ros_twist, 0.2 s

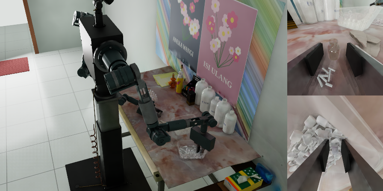R 513 -390 29, -1 -1 -100, 34 -94 0, 21. L 441 58 18, 72 -62 -31, -65 -76 0, 41. Base. Camera -261 -1432 1303, 30 77 -56, 93 -36 0

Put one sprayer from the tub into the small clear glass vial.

right_twist: {linear: {x: 0.003, y: 0.001, z: -0.015}, angular: {x: 0.00, y: 0.00, z: 0.00}}
right_gripper: {position: 0.020}
left_twist: {linear: {x: 0.003, y: 0.001, z: 0.004}, angular: {x: 0.00, y: 0.00, z: 0.00}}
left_gripper: {position: 0.034}
cmd_vel: {linear: {x: 0.000, y: 0.000}, angular: {z: 0.00}}
